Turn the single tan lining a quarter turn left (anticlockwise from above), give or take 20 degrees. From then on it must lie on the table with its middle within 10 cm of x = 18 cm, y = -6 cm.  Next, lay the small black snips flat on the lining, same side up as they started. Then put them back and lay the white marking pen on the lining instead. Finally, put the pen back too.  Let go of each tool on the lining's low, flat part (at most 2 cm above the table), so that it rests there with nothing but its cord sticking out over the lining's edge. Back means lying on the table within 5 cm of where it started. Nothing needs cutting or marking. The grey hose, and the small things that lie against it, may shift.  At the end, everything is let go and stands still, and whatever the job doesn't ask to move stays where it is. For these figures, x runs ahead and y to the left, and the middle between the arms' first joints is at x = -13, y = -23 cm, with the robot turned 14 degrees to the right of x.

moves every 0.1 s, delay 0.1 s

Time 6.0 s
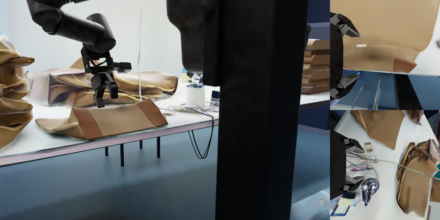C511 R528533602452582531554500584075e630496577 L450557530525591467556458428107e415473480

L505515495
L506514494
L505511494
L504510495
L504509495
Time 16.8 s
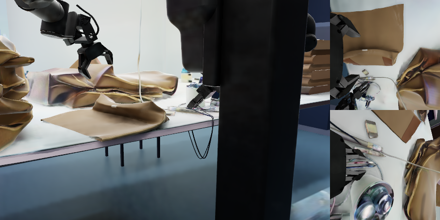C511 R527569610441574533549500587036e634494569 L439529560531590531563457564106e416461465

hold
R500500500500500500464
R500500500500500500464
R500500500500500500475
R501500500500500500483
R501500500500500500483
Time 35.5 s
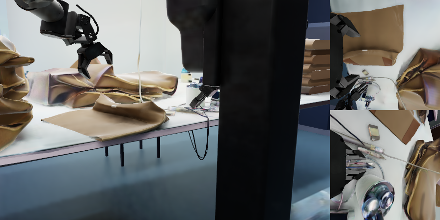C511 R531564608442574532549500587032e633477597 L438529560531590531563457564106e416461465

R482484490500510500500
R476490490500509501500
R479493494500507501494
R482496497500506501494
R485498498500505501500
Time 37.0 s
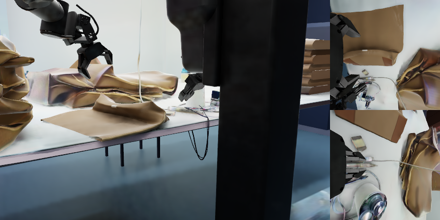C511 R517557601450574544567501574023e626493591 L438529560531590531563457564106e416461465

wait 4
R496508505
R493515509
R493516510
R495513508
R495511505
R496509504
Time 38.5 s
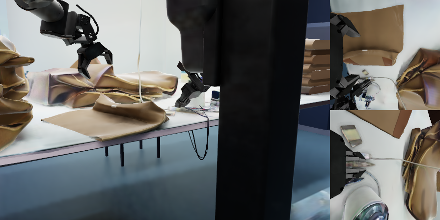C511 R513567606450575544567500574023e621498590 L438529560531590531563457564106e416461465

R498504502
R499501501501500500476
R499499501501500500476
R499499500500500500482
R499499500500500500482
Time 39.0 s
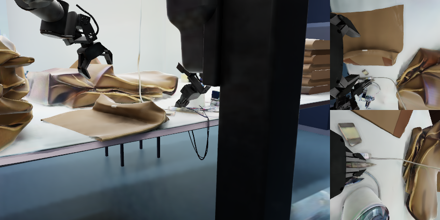C511 R513569607451575545567500574018e620499589 L438529560531590531563457564106e416461465

R499499500500500501482
hold
hold
hold
hold
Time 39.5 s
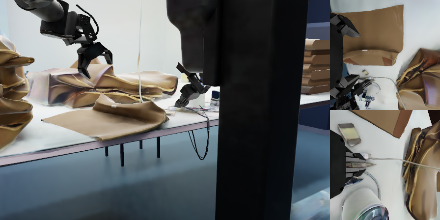C511 R512569607450574545567500574018e620498590 L438529560531590531563457564106e416461465

R500486499500499500490
R498473498
R490462489501492500490
R483458478501486500490
R480466474501485501490
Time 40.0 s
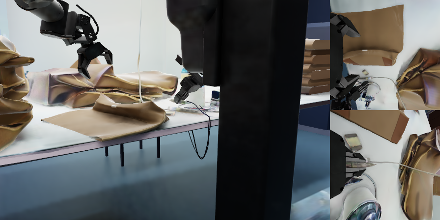C511 R511558602448575540561500579018e621496592 L438529560531590531563457564106e416461465

R480477472500485502490
R485488475499487501490
R485488476500487500490
R483487472500486500490
R483488475500488501490e486510500
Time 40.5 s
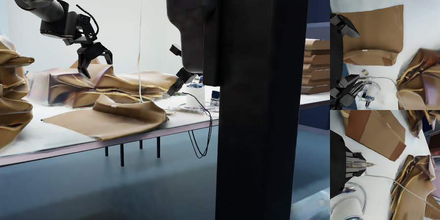C511 R503549589439575527540500592018e616497596 L438529560531590531563457564106e416461465

R483489475500488501490e484512499
R482489473500487501490
R481488472500487501490
R481491471500488500490
R480491469500489501490
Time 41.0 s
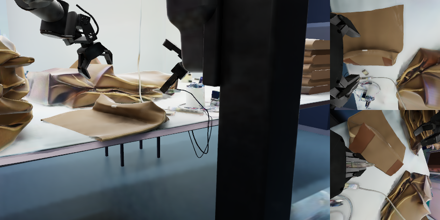C511 R495544576435575513519500598018e607502597 L438529560531590531563457564106e416461465

R479492468500489501490
R487496480500493500490
R486497481500494500490
R483498474500493500490
R479497467500492500490e467516486
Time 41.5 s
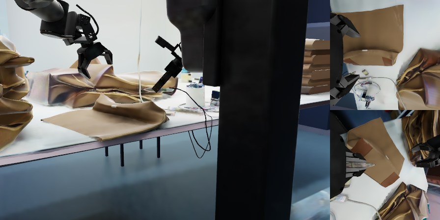C511 R487542563433574503504500600018e595508596 L438529560531590531563457564106e416461465

R487498479500495500490e479511489
R486499479499496500490
R483502473500495500490
R479500467500494500490
R488500479500496500490
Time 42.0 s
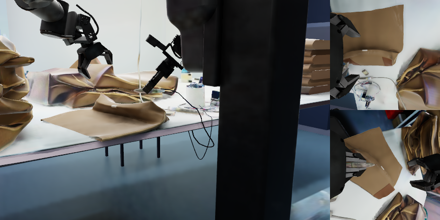C511 R478541550433574497495500600018e582514590 L438529560531590531563457564106e416461465

R487500479500496500490
R483502474500495500490
R479500467500494500490
R487501480500496500490
R487501480500496500490e478497501
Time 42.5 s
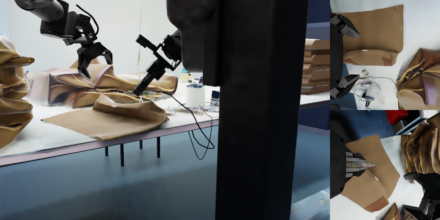C511 R471542538434574492488500599018e570516584 L438529560531590531563457564106e416461465

R483502475500496500490e473496499
R479501468501494500490
R487501480501496500490
R488508482500496500490
R485517479500496500490
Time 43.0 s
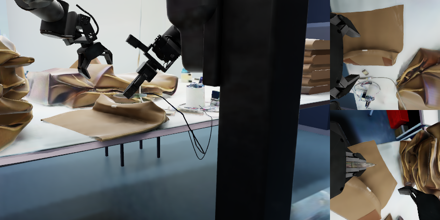C511 R463543527434574487481500598018e559515582 L438529560531590531563457564106e416461465

R484519473500495500490
R491526482500497500490
R496530492
R500531498e500498505
R500524498e498498504
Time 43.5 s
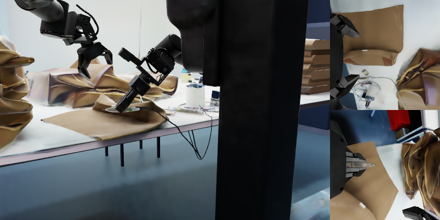C511 R458554519434574484477501597018e555515580 L438529560531590531563457564106e416461465

R500516500
R501513500
R500512500
R500511500
R500509500
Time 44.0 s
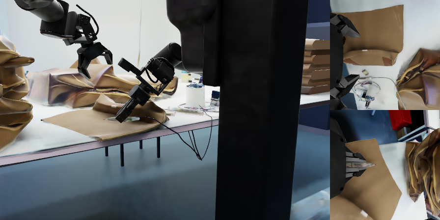C511 R458562518435574484477500597018e555514581 L438529560531590531563457564106e416461465

R501508500
R501508500
R501508500
R501508500
R501506500
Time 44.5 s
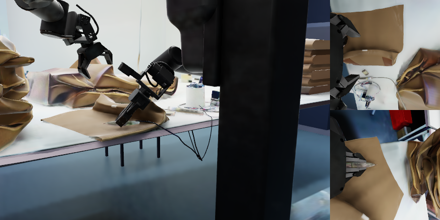C511 R458565518435574484477500597018e556514581 L438529560531590531563457564106e416461465

R501503500
hold
hold
hold
R500501499500499500520
R500501499500499500520
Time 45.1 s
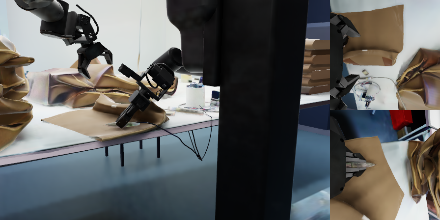C511 R458566518435574484476500597018e556515581 L438529560531590531563457564106e416461465

R500500501501500500517
R500500501501500500505
hold
hold
hold
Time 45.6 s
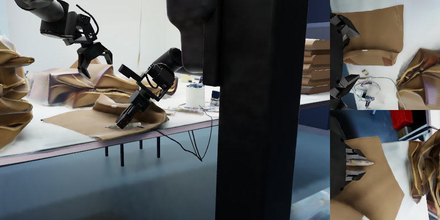C511 R458566519435574484476500597036e556514581 L438529560531590531563457564106e416461465

R505478501
R509457502
R503465502
R500488502
R501501501
hold
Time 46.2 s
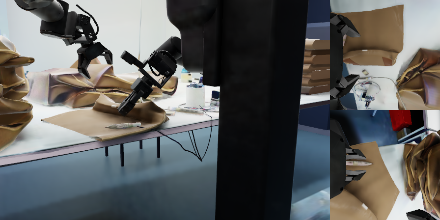C511 R460555519435574484476499597036e556514582 L438529560531590531563457564106e416461465

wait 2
R502510499
R504517497
R506520496
R504513496
R500510498
R497508498
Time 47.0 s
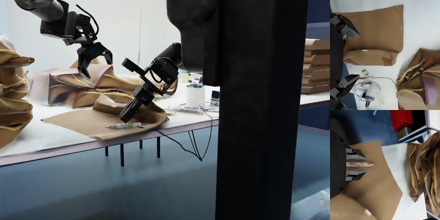C511 R461562518435574484476499597036e557515581 L438529560530590531563457564106e416461465

R496507498
R496506498
R496506499
R496506499
R496505499
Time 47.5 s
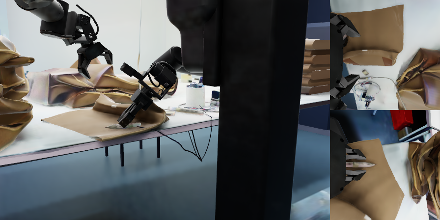C511 R460566517435575484476500597036e557515580 L438529560530590531563457564106e416461465

R498503499
R499501499500500500463
R499500499500500500463
R499499499500500500475
R499499500500500500483
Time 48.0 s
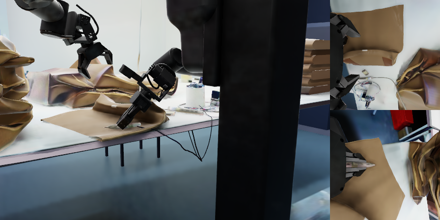C511 R459567517435575484476500597017e556515580 L438529560530590531563457564106e416461465

R499499500500500500483
R499500500500500501483
hold
hold
hold
hold
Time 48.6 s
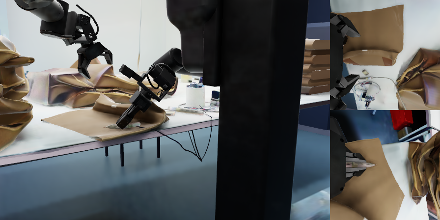C511 R459567517435574484476500597017e556515580 L438529560530590531563457564106e416461465

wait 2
R500486500
R500473500
R499455502
R499445503
R506449517499503501490
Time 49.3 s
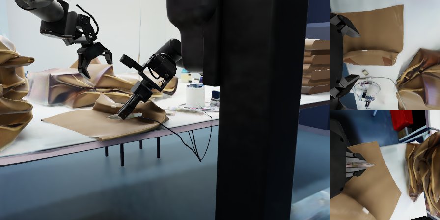C511 R460555518436575485476499597017e556515581 L438529560530590531563457564106e416461465

R515459530499505501490
R520480536499506500490
R518491533499505501490
R520497532500505500490
R520497531500505500490
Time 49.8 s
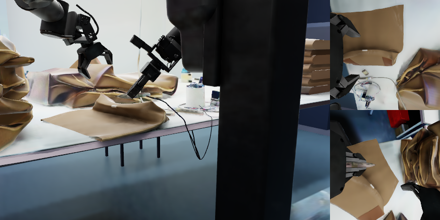C511 R468542532434575489483500599017e564514586 L438529560530590531563457564106e416461465

R519498531500506501490
R519498532499506500490
R512498519499503500490
R511498519500503501490
R516498524500504500490
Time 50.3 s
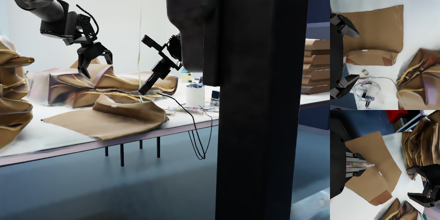C511 R476542546433574494491500600017e577512593 L438529560530590531563457564106e416461465

R520499532500505500490
R519499532500506500490
R520501533500507500490
R519501532500507500490
R512500520500504500490
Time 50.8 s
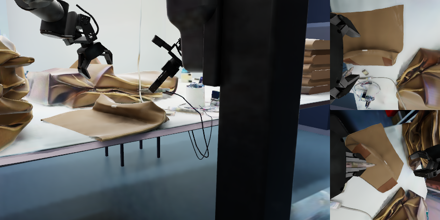C511 R486542561433575500501500600017e591507599 L438529560530590531563457564106e416461465

R512501519500505500490e521495497
R515503525500508501490e528493496
R519506532500511500490
R513504518500506500490
R512505518500507500490
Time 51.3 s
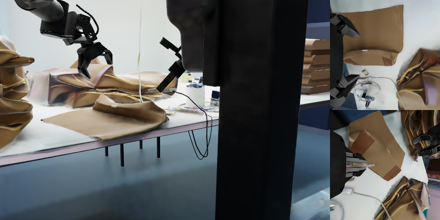C511 R493543574434574509513499599017e604502600 L438529560530590531563457564106e416461465

R514507524499510500490
R518510531500512499490
R518512531500513499490
R518513531500514500490
R516512527500513500490
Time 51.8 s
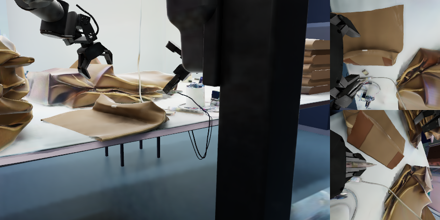C511 R499547587436574521531500595017e613497599 L438529560530590531563457564106e416461465

R517513526499513499490
R517514528499514499490
R516513526500512499490
R513518521500510500490e509502488
R511521518500509500490e506505486
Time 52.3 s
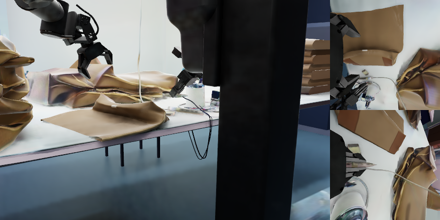C511 R507553601442574535551500586017e620494596 L438529560530590531563457564106e416461465

R511522513499508499490
R508517511500506500490
R504511507500504500490
R502510502
R501510501
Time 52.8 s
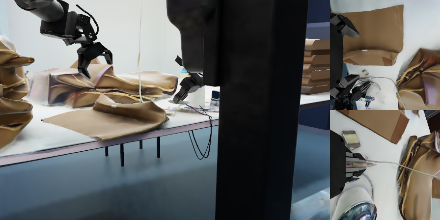C511 R510561607447574541560500580017e621496592 L438529560530590531563457564106e416461465

R502511500
R501509499
R500508498499501500490
R500508498
R501508499
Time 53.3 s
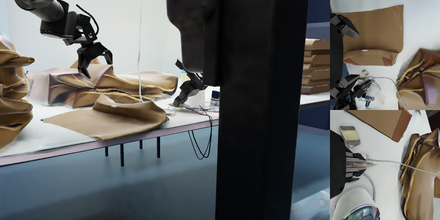C511 R511565607447574541561500579017e621497591 L438529560530590531563457564106e416461465

R502508499
R501506498
R501503498
R501502498
R501502498
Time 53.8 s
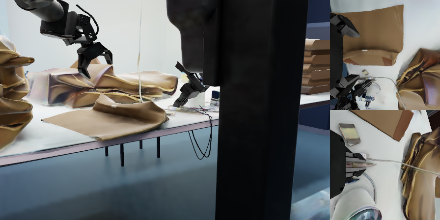C511 R511567608447574541561500579017e621498591 L438529560530590531563457564106e416461465

R501502498
R501502498
R501501498
hold
hold
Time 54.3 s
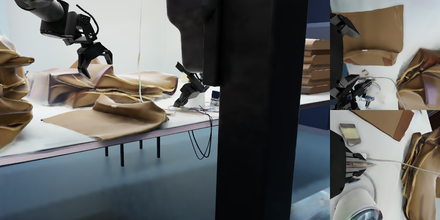C511 R511568607447574541561500579017e621498590 L438529560530590531563457564106e416461465

hold
R500500499500501500514
R500500499500501500510
R499500500500500500508
R499499502
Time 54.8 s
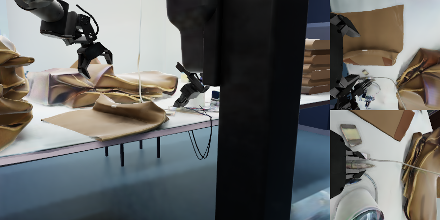C511 R511568607447575541561500579026e621497590 L438529560530590531563457564106e416461465

R499499502
hold
R508481496
R516463490
R524457487499498498522
R528460486497496496522
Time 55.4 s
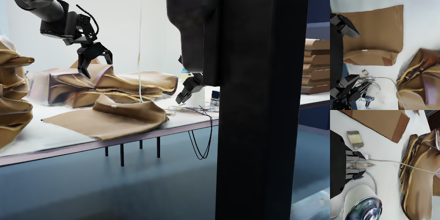C511 R515559604448575540561500579029e625491593 L438529560530590531563457564106e416461465

R530460489497496495536
R531460490497496495524
R522456493498497497537
R514453496500498498526
R505470499501499500517
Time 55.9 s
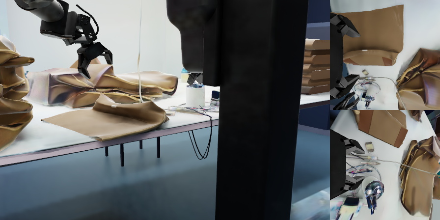C511 R529539599452581533557501582079e633468602 L438529560530590531563457564106e416461465

R500488502
hold
hold
hold
hold
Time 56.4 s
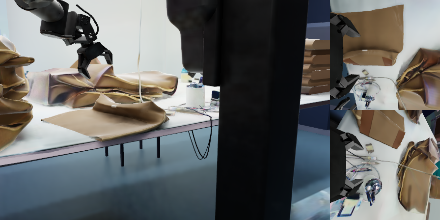C511 R530534599452581533557500582090e634461604 L438529560530590531563457564106e416461465

hold
hold
hold
hold
hold
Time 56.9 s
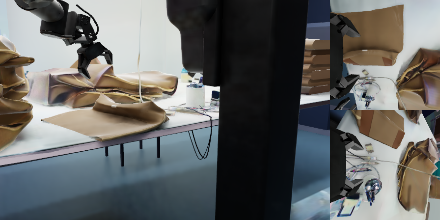C511 R530533599451581533557500582090e634461604 L438529560530590531563457564106e416461465

hold
hold
hold
hold
hold
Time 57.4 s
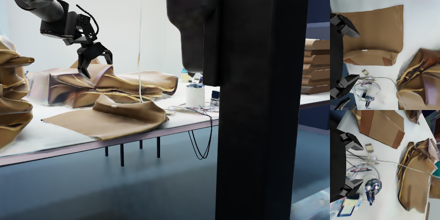C511 R530533599451581533557500582090e634461604 L438529560530590531563457564106e416461465

done
